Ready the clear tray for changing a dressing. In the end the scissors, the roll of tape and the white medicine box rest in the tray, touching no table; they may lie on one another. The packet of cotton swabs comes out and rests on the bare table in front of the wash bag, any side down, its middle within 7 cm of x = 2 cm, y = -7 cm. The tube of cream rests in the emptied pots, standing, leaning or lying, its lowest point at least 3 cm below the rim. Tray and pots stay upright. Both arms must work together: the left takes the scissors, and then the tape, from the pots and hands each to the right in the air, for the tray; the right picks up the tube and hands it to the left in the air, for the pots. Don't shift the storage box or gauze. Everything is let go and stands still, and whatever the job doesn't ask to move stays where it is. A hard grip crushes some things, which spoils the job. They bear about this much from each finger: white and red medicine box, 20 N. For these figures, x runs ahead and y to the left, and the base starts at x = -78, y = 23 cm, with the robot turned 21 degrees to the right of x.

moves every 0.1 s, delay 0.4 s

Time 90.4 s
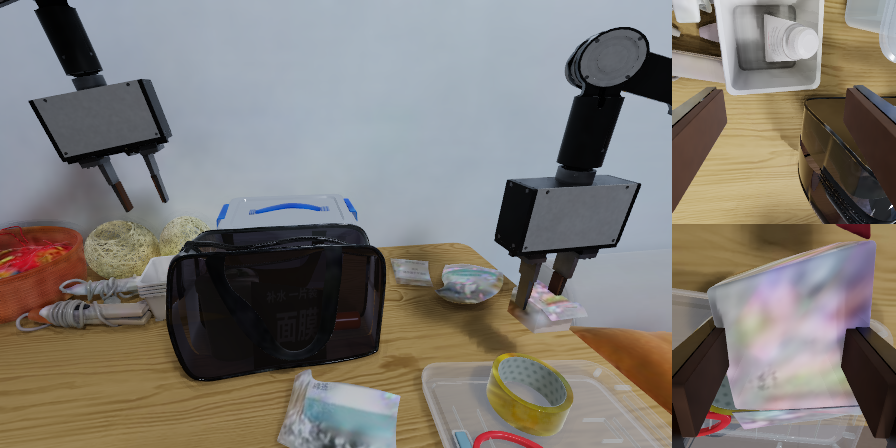C524 R571570340500600501599500515040e646515311 L424545372519598504595480523049e360514318 E500523

R508506490e509502494
R502501498
hold
hold
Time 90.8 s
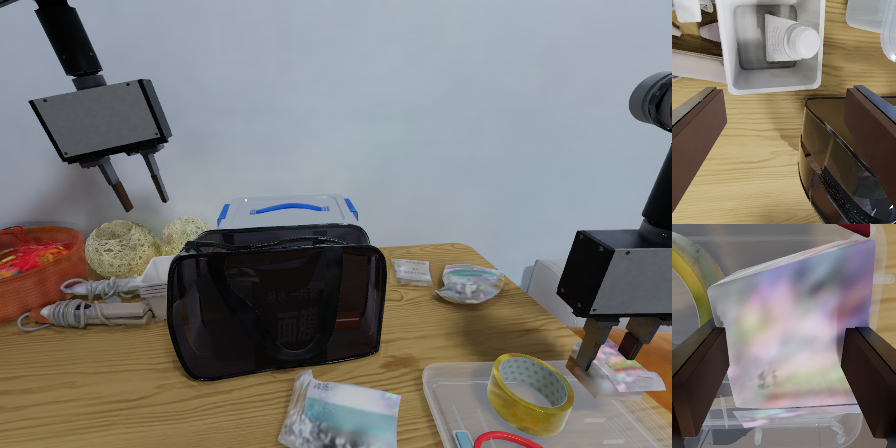C524 R583580323500600502600500501040e662517302 L424545372519598504595480523049e360514318 E500523

hold
R501503498501501500500
R501506497
R501506497501502500500
R501504499
R501504500
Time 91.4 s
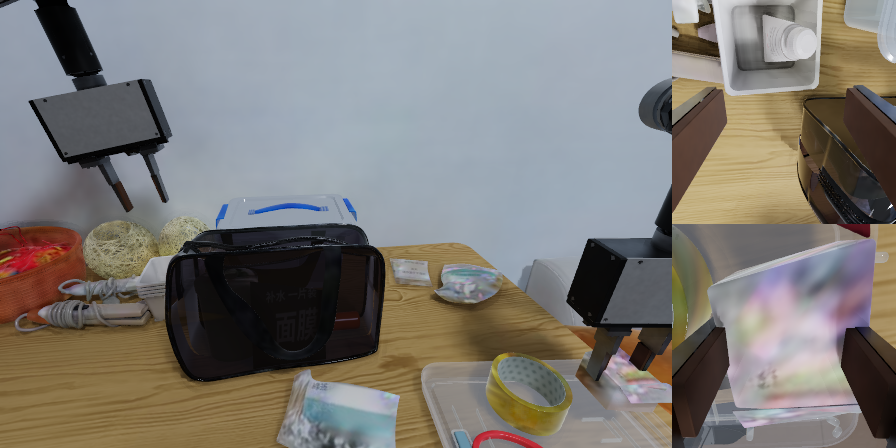C524 R584581321500600502600500499040e664517301 L424545372519598504595480523049e360514318 E500523

R500505500
R500505500
R500505500
R500504500
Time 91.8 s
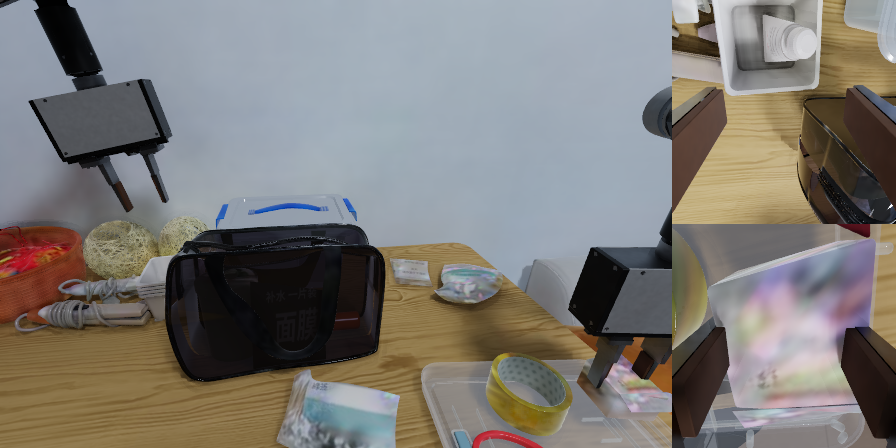C524 R584583321500600503600500497040e665518300 L424545372519598504595480523049e360514318 E500523

R500504500
R500504500
R500503500
R500503500
